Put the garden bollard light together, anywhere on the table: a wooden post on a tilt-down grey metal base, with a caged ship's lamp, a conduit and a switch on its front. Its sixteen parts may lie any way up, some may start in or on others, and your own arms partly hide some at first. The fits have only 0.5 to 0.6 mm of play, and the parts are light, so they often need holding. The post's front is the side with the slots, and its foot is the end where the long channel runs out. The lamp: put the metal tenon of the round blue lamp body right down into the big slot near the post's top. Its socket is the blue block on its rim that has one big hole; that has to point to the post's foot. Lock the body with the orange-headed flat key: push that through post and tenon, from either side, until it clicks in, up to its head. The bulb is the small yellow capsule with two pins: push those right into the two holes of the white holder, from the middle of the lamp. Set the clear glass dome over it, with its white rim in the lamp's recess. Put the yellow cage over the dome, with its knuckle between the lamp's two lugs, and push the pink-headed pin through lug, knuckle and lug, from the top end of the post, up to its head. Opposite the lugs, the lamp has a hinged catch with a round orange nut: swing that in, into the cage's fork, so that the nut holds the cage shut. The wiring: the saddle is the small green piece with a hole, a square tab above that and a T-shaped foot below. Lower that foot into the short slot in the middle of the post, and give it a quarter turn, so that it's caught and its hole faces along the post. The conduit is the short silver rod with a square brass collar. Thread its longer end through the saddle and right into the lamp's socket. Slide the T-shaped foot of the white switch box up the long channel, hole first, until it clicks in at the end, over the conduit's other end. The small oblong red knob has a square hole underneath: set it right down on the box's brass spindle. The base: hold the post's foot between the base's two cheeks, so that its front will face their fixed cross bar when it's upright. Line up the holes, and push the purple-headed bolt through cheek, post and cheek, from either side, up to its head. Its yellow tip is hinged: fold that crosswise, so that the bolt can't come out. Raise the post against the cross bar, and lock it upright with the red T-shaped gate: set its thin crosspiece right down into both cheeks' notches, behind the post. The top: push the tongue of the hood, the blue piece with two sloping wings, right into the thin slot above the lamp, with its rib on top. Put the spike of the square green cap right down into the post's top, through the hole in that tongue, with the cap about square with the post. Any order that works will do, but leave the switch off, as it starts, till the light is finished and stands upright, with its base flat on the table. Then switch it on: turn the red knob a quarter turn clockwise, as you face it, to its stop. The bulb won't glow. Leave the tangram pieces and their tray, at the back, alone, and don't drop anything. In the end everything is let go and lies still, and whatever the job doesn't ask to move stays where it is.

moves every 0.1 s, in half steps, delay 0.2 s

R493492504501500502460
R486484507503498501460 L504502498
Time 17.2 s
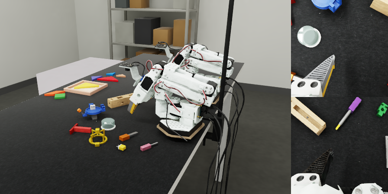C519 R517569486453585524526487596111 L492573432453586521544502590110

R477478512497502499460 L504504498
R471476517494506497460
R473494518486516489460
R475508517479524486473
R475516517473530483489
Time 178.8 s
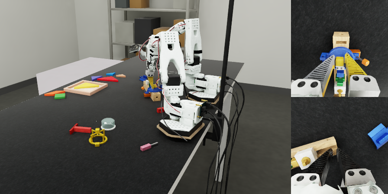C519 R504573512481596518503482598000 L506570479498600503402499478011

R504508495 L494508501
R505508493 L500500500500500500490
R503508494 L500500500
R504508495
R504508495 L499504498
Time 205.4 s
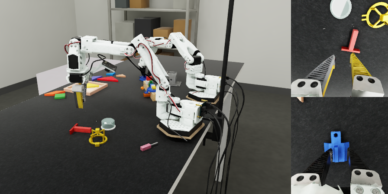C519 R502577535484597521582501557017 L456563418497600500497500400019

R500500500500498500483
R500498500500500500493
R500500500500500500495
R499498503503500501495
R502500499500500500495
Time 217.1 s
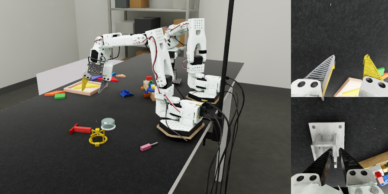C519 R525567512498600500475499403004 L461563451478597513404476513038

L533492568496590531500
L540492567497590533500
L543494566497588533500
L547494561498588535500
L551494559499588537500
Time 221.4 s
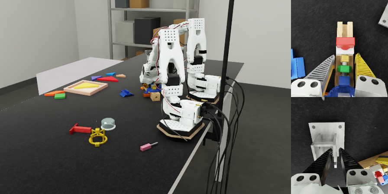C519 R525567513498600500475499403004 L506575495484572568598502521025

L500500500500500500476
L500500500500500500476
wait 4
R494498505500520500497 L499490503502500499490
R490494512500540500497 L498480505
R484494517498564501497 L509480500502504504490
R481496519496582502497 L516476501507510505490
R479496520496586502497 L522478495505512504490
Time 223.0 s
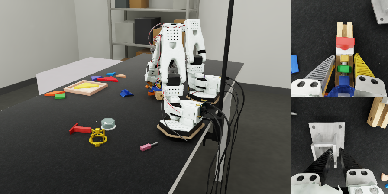C519 R519564521497600503401497486004 L511573493489571569599501515025

R486498516497588504497 L500490500
R489500514497588504497 L501490502
R493500513496588505497 L501490502
R492502511496588505497 L500490500
R493502508497586506497 L500492500
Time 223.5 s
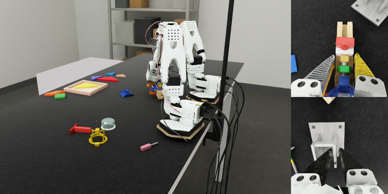C519 R516563527497600505426495567004 L512572493489571569599501514025

R494502505497588506497
R494502505497588508497
R492502506498586510497
R493502504498586510497
R494502501497588511497
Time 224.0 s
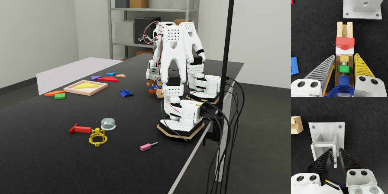C519 R516563529496600506495493600004 L512571493489570570599502514025

R495506496494588510497
R495504496497586511497
R494506492495586512497
R496508488492588511497
R496506484491586509497
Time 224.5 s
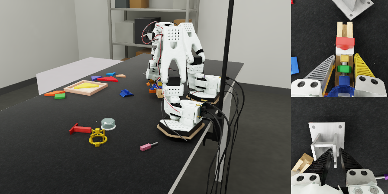C519 R516563529494600508573499568004 L512571493489570570599502514025

R496506484491586509497
R505516470488576502497
R512524458483564498497
R509528461487538496497
R506526472492514497497
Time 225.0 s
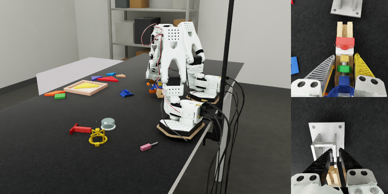C519 R517567522497600501599503488004 L512571493489570570599502514025

R501512481
R498504483
R496500484
R499500480
R499500480
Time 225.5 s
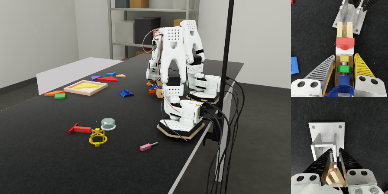C519 R518570517499600498598501482004 L512571493489570570599502514025

R498500483
R497500490
R497500495
hold
hold
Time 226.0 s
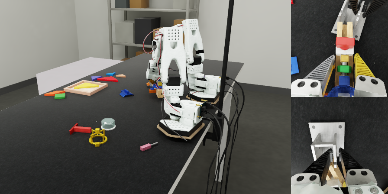C519 R519570514499600498598501482004 L512571493489570570599502514025

hold
hold
hold
hold
hold
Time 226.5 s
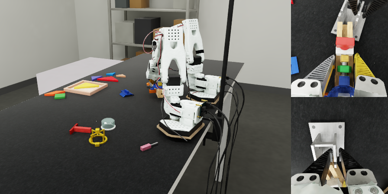C519 R518570514499600498598501482004 L512571493489570570599502514025

R500502500 L495500503502500504490
R503502496497502499497 L489500506505500504490
R497500495 L491502505
R493500495496496497497 L496500505
R492500497497486499497 L496502502
R491500500499480498497 L496502502
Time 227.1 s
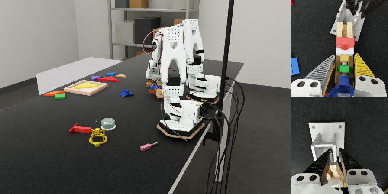C519 R518570513499600499598501482004 L512571493489570570599504512025

R492500502500478500497
R492500502500478500497
R496502500499480498497
R496502500499482498497
R496500502500484500497
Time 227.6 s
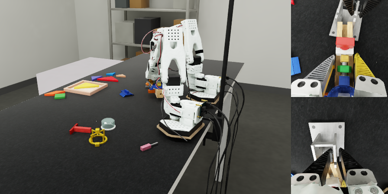C519 R516570513499600499600501496004 L511572493488571570599504513025

R495502503503484501497
R496502500501488502497
R499502498499494498497
hold
hold
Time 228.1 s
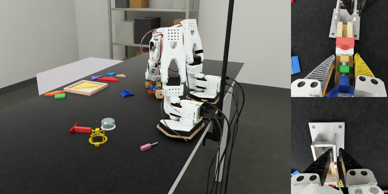C519 R516570513499600498600501504004 L511572492488571569599504513025

R499500494496492497497 L498504501501498497490
R496500488495486496497 L496506502503494496490
R495500487499486498497 L498504501
R497500486503488501497
R497500490503492501497
R502500490
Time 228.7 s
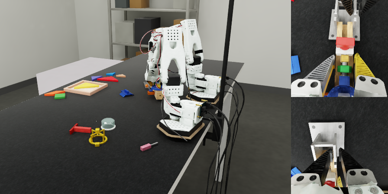C519 R515570512499600498599501511004 L511573492488571569599504514025

R502500487500502500497
R502500486
R503500492
R502500490
R503502485
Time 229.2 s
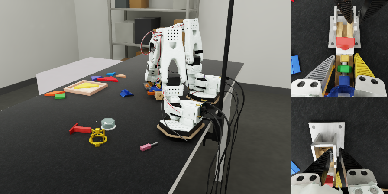C519 R515570509499600498599501515004 L511573492488571570599504514025

R502502490
R500500496
R502500495
hold
hold
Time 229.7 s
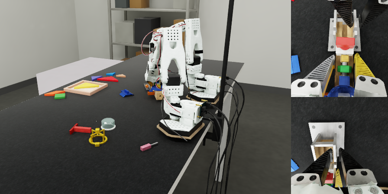C519 R515570507499600498599501515004 L511573492488571569599503514025

hold
hold
hold
hold
R497504499
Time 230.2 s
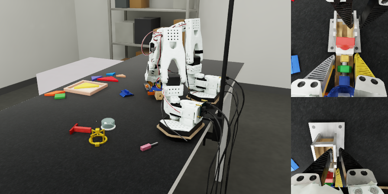C519 R515570506499600498599501515004 L511573492488571570599503514025

R495506498501498502497
R496504500501498502514
R497502499500498500509
R499502498499500498506
R500502496496498497500
R500502496
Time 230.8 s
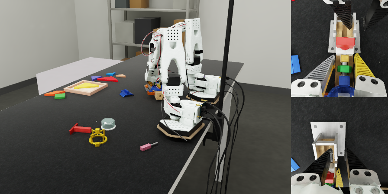C519 R515570506498600499599502515013 L510573492488571570599503514025

R501504497
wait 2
R501504497
hold
R505482506500494500500
R509462513500488500500
R520476535502462499500
